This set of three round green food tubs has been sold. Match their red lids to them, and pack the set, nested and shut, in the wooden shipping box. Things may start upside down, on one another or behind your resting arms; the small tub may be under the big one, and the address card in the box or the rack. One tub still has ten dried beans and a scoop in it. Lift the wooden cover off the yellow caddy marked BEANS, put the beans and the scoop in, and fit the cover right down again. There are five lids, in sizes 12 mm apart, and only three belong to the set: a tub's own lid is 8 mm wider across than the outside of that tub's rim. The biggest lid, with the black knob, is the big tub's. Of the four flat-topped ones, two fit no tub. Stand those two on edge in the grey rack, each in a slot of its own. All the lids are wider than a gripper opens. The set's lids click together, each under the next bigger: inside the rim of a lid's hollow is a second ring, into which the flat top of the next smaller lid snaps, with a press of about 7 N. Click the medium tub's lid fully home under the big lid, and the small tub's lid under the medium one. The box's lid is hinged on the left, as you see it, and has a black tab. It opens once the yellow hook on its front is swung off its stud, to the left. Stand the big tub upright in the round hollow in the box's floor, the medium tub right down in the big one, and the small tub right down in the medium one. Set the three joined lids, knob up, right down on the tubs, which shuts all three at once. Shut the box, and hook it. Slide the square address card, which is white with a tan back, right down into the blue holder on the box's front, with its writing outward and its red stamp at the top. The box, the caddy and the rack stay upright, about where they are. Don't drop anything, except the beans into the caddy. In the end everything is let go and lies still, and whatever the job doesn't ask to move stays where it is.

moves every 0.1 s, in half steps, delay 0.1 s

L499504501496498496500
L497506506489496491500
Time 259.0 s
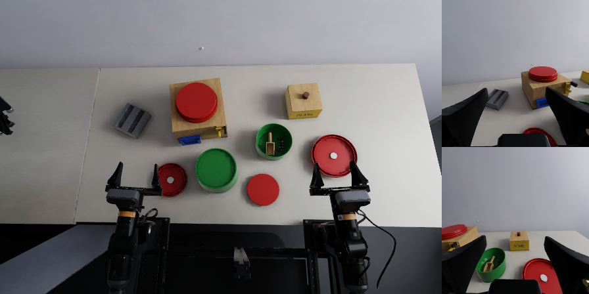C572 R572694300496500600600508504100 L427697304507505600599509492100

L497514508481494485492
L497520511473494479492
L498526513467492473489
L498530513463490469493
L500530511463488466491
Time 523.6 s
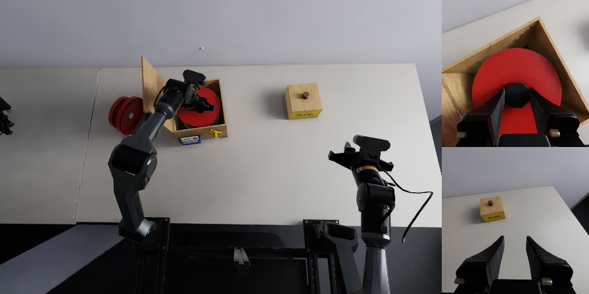C572 R590697313518566573597499476036 L468728368514593533593500463041

L500508500
L500510500
L499510499
L499510499
L500508500
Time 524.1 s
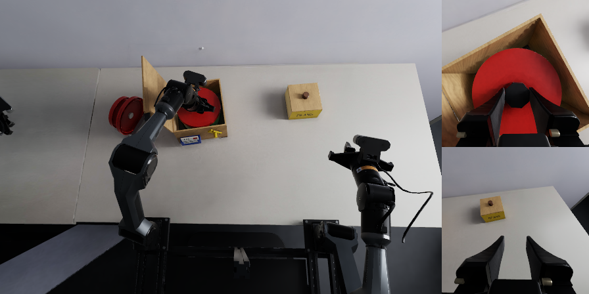C572 R590697313518566573597499476036 L468729368514593533593500463041

L500504500
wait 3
L500502497
L498516491494500503490
L495528483490502504490
L491536476486502505490
L490542471484500506490
L489548467483502508490
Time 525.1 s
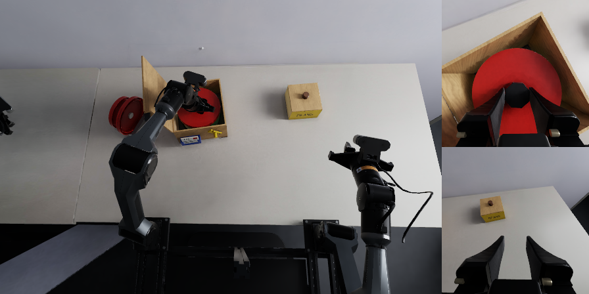C572 R590697313518566573597499476036 L468730368514593533593500463041

L489548467483500508490
L487552466480500508490
L486556461478502509490
L483560458477502510490
L483564455474502510490
L482568451473502512490
L482568454474502510490
L483564455475500512490
L483564455475500512490
L483564455475500512490
L482564457475502512490
L482564457475502512490
L482564457475502512490
L483564455474500510490
L483564455474500510490
L488544470484500506490
L494524484491500502490
L498512491496500501514
L499500499500500500514
L500502497499500501511
L499504496
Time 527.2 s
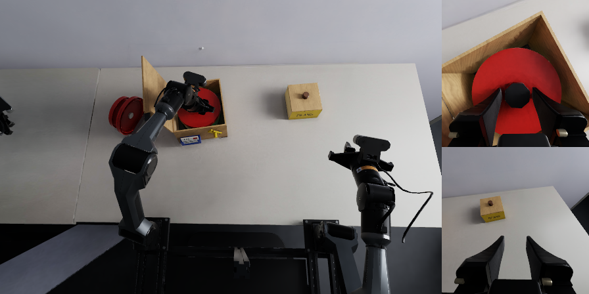C572 R590697313518566573597499476036 L468730368514593533593499463053

L497504494
L497504494
L497504494
L497504494
L497504494
L497504494
L499504496
L499502496
L499502496
hold
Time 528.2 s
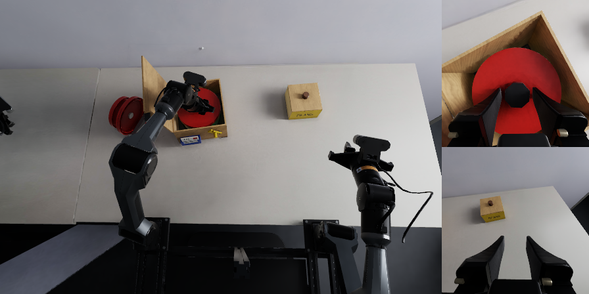C572 R590697313518566573597499476036 L468730368514593533593499463053

hold
hold
L497484497
L496466493
L498432491506500497500
L502402493513500493500
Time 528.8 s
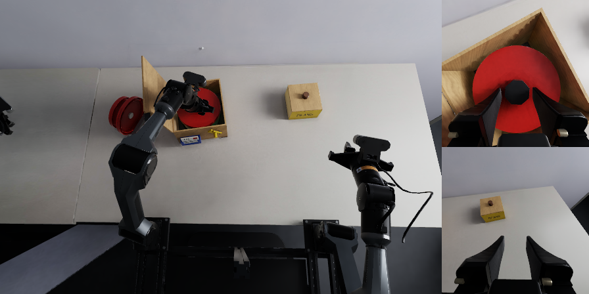C572 R590697313518566573597499476036 L467728367514594531593499462053

L506382497526498487500
L508374500535496482500
L506374497540494479500
L504376496543492476500
L499378493542490475500
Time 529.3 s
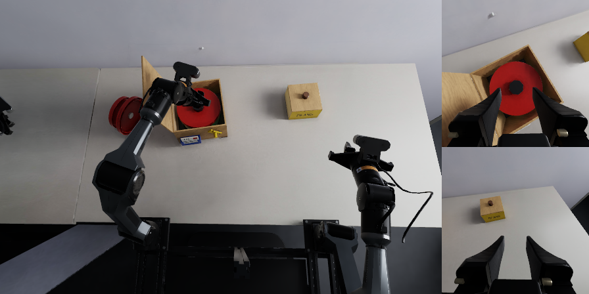C572 R590697313518566573597499476036 L467703366521583551593498464053

L492378488542490475500
L478382482543488476500
L468386477543486476500
L452394471543484476495
L439402466543482476495
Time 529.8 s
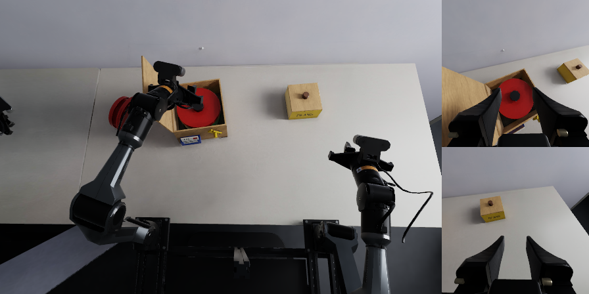C572 R590697313518566573597499476036 L463682361527565571595494469052

L435422462540482479500
L435436459536482480500
L448452464529484484500
L448462458529484484500
L447468451532484481500
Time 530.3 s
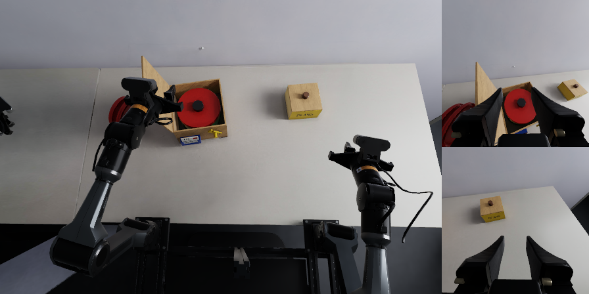C572 R590697313518566573597499476036 L451669353524543587597490478049

L451472456530486486500
L452478451530486486500
L453486443533486483500
L458490446529488484500
L464500443530490483500
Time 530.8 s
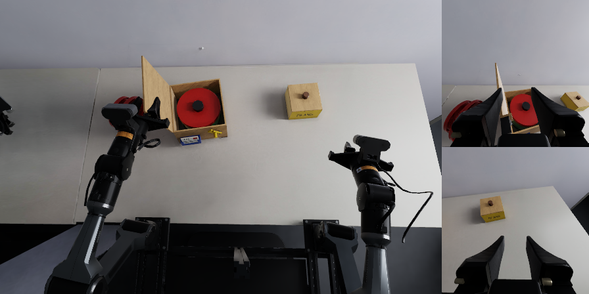C572 R590697313518566573597499476036 L440668341518525595598485485049

L467510438532490481500
L471514442530492483500
L482520451529496484500
L492520461526500490500
L500520467524502491500
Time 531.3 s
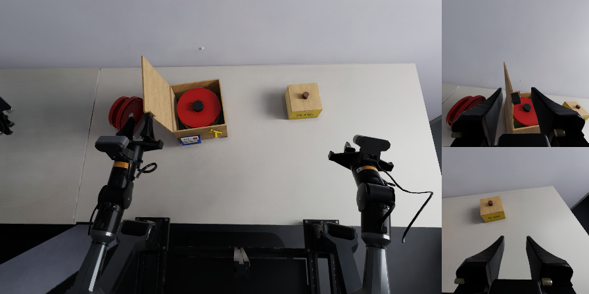C572 R590697313518566573597499476036 L435673330514507599597478488049

L502516473520504492500
L501508480519502494500
L505506490513504496500
L506504497511504498500
L508502500509504498500
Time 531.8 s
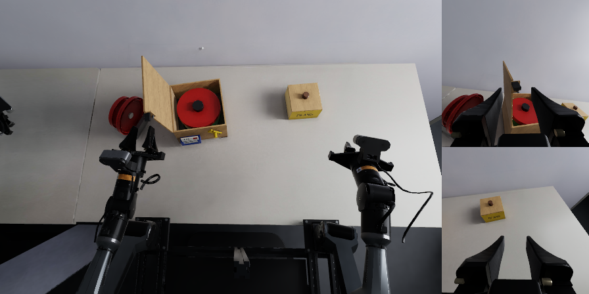C572 R590697313518566573597499476036 L435678326516497599596477484049

L510504502507506499500
L510510507504506499500
L510514507504506499500
L508510506
L506504503
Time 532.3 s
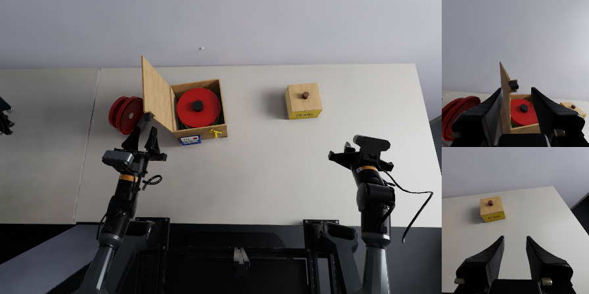C572 R590697313518566573597499476036 L437679326519495598596478480049

hold
hold
hold
hold
hold
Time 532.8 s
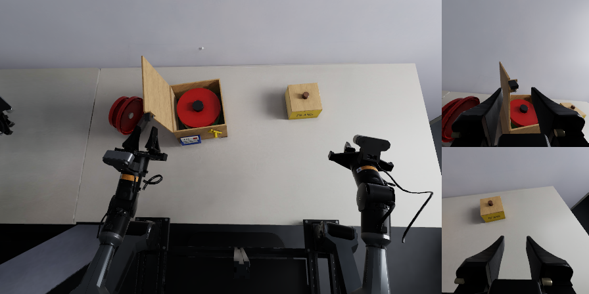C572 R590697313518566573597499476036 L437679327519494598595478480049

hold
hold
hold
L499502514
L499504531
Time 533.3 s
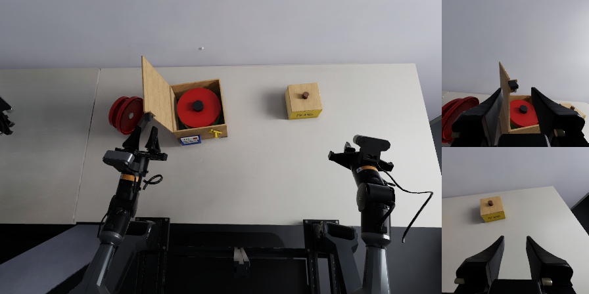C572 R590697313518566573597499476036 L437679327519493598595477480049

L497500547
L495492554
L494488549
L494488541
L500486524504502502500
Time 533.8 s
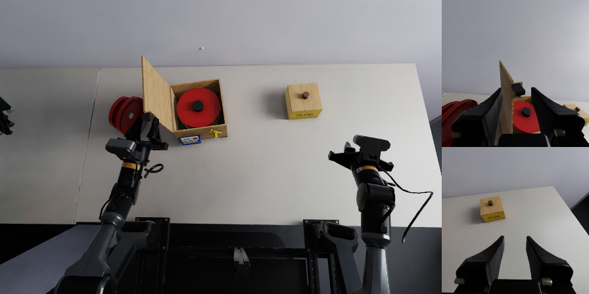C572 R590697313518566573597499476036 L437682336520495598595477480049

L508486512504502504500
L518486505502502509500
L524486502504502513500
L532488506503500521500
L539490507502500526500
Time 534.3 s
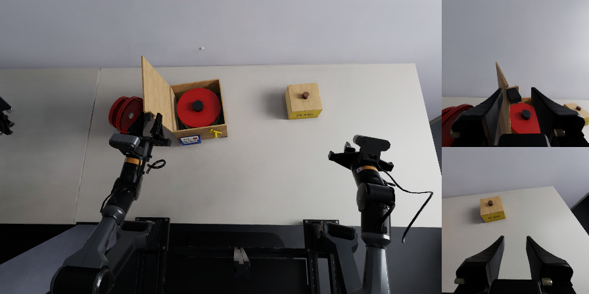C572 R590697313518566573597499476036 L440681338522494597596482477049

L546494509503500530500
L552494509504502531500
L559498511504502537500
L565502514504504537500
L567506514504504540500
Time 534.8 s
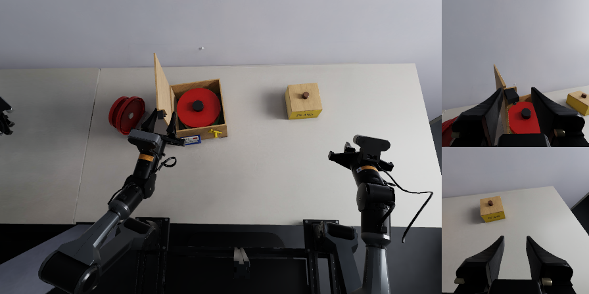C572 R590697313518566573597499476036 L451681339525498597597505475049

L569506513506506538500
L569510513507506540500
L566514513506506538500
L565518511504508540500
L563520510503508538500
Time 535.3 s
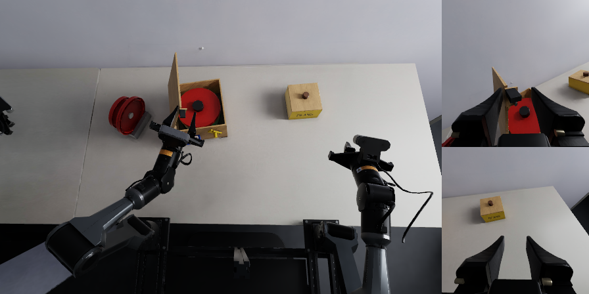C572 R590697313518566573597499476036 L466685342530504595590533470049

L560524510503508538500
L559528508503508535500
L555530509501508534500
L551530508501510534500
L546532509500510533500
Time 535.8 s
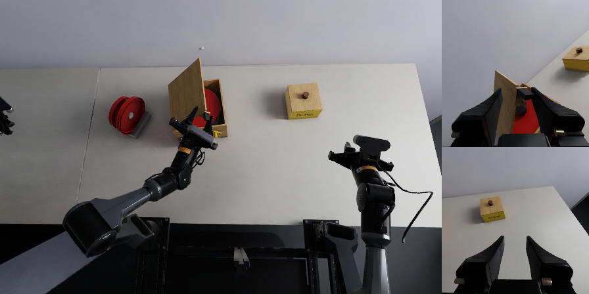C572 R590697313518566573597499476036 L478694343534514593574557464049

L545534507500510533500
L542540507497510530500
L541542506497510530500
L538544506496508528500
L535544506496508528500
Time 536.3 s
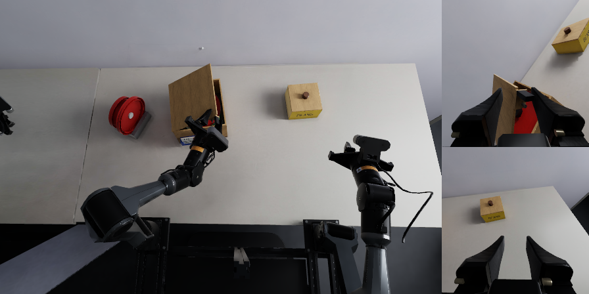C572 R590697313518566573597499476036 L486703344536523591556572460049

L530540503495508527500
L527536502495508527500
L524538500493508525500
L523540498493508525500
L519540497492508524500
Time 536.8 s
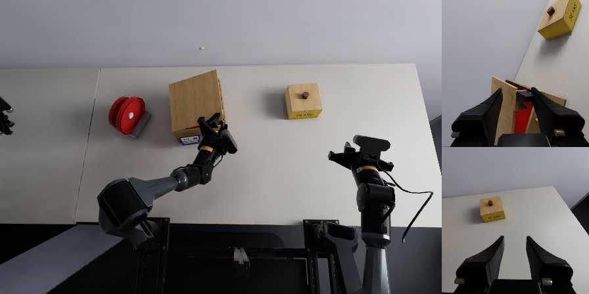C572 R590697313518566573597499476036 L491713345534533588537581455049

L517540495492508524500
L516538496493508522500
L514536498492508521500
L511522498495506513500
L510516499495504510500
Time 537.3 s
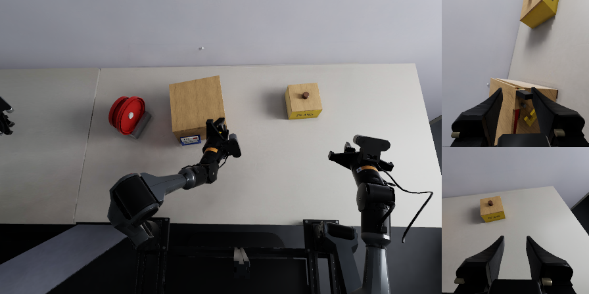C572 R590697313518566573597499476036 L492722344531543585520584450049

L511516500495504510500
L511516500495504510500
L511512500495504507500
L511510500497504506500
L510514499494504505500
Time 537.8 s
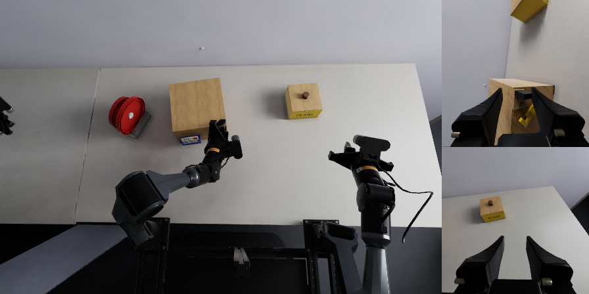C572 R590697313518566573597499476036 L493726344528547584512585449049

L510516499494504505500
L510512499496504504500
L510506499
L510502499
L511498498
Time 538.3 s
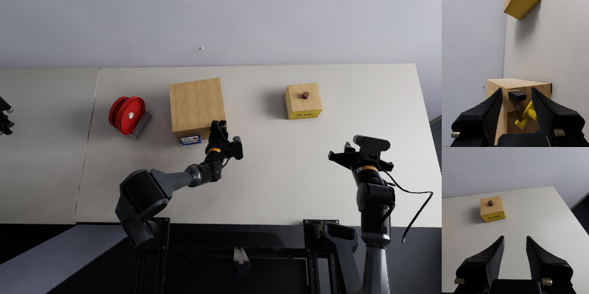C572 R590697313518566573597499476036 L493729344527549583508585447049

L510498499
L509498498
L506498497
hold
hold
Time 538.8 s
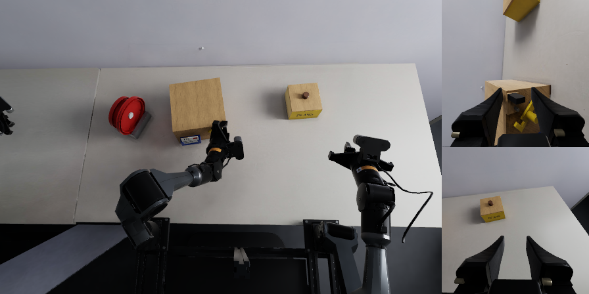C572 R590697313518566573597499476036 L494729344528550582508584446049

hold
hold
L504496480
L504494461500500497500
L502490452498494486500
L495486453498486477500
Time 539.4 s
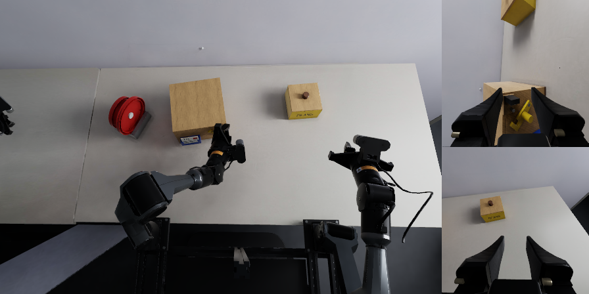C572 R590697313518566573597499476036 L496729340530551581508583445049

L486484470497478467493
L479486484494476462493
L476490495495474459494
L478494496495474459500
L479498495495474459495
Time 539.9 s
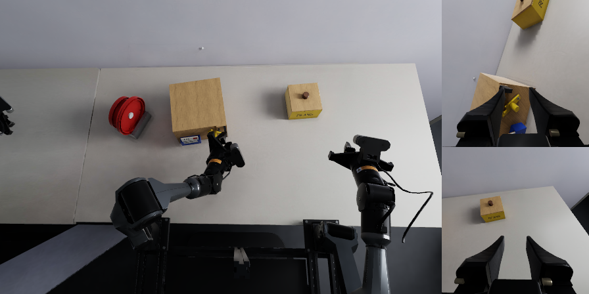C572 R590697313518566573597499476036 L494728334529549582535575444040

L480504494493476457500
L485508489490478457500
L488512487489478459500
L491512484489480459494
L494512484489480459494
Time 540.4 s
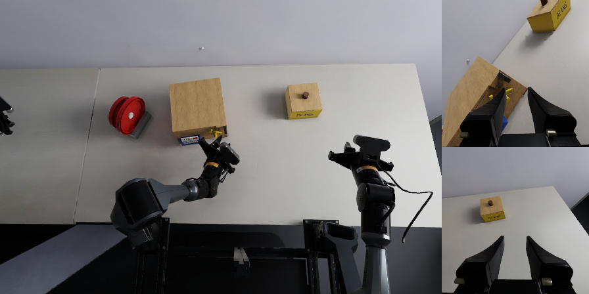C572 R590697313518566573597499476036 L492731332529547583565554447035

L495510486489482459495
L496508487489482459500
L498508489490482460495
L498508489490482460500
L495508491490482460495
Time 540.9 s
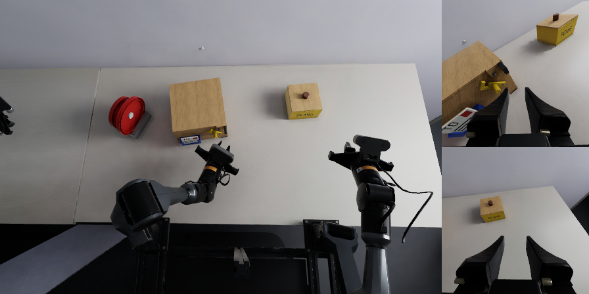C572 R590697313518566573597499476036 L492732329532546583585526453026

L493510493489480459500
L490510495487480460500
L489510497487480460500
L490510498489480461500
L487510501489480461500
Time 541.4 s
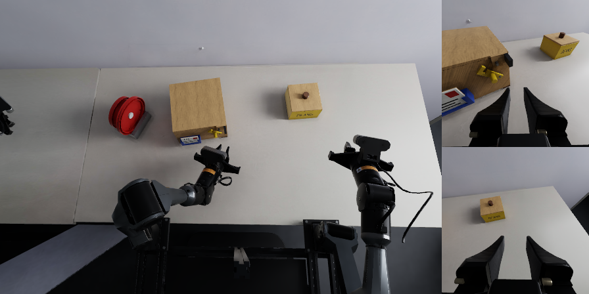C572 R590697313518566573597499476036 L492734327533545583594491467022

L486510502489478461500
L484510504487478463500
L481508506487478463500
L480508508489478461500
L480506511489478461500
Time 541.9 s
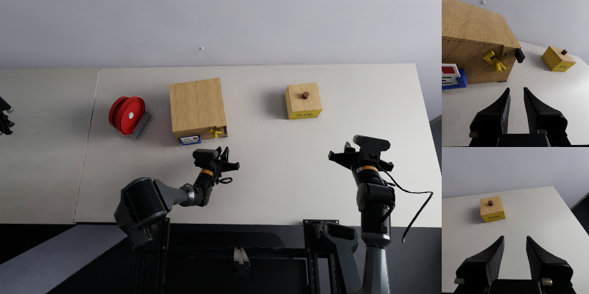C572 R590697313518566573597499476036 L491735326533544583592464482022

L480504511489476461500
L480502511490478463500
L480502511490478463500
L481502515493482471500
L484502518498488480500
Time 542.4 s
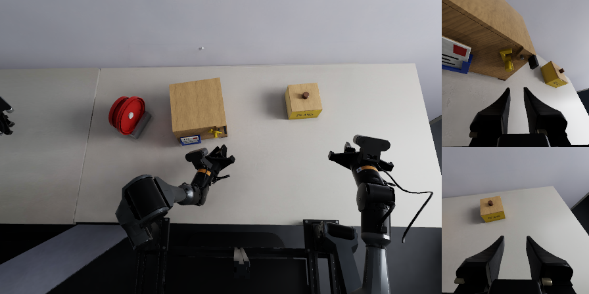C572 R590697313518566573597499476036 L489735328532543584579438501022

L485502519499492487500
L486502521499494490500
L488502514500496494500
L491502508
L494502505
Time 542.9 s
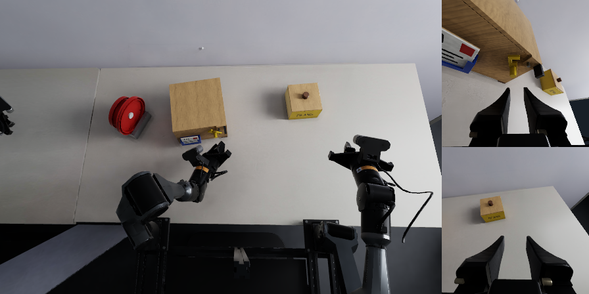C572 R590697313518566573597499476036 L487735331532542585572431508022

L494502505
L493502504
L494502503
L496500504
L496500501
